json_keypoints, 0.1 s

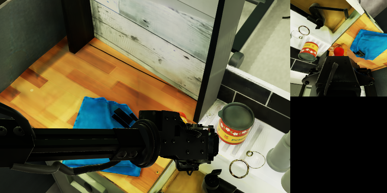R 294 -118 115, 44 27 -86, -55 83 -2, 26. Camera 21 -220 620, 50 31 -81, 52 -85 0
{"arm": {"points": [241.6, -149.8, 218.2, 306.9, -136.9, 115.8, 281.7, -98.7, 114.7]}}

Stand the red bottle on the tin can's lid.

{"arm": {"points": [259.4, -159.7, 227.2, 306.8, -132.6, 119.9, 293.2, -117.2, 119.8]}}
